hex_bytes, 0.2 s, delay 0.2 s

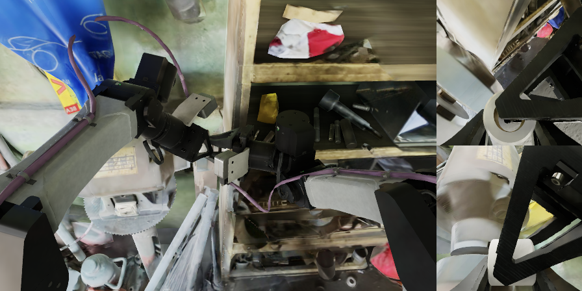R -6 535 370, -94 18 29, -1 -87 50, 31. L -20 531 364, 55 81 21, 72 -33 -61, 32. Camera 1585, 2 82 57, 100 -3 0

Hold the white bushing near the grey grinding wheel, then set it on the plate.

7FE8078028007FE7F37238047F4803804805819CCE
